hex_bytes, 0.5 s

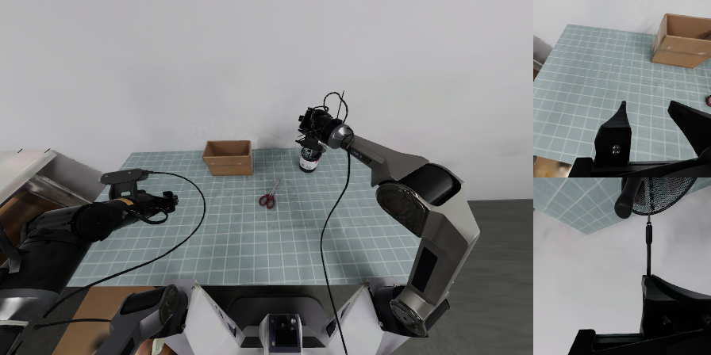R 206 343 524, 41 50 76, -88 0 47, 5. L -312 388 214, -13 79 60, 98 2 19, 69. Camera 564, -1 79 61, 100 2 0

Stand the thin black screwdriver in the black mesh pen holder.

A7E8068E38018027FAFFF8008008008008008004D6
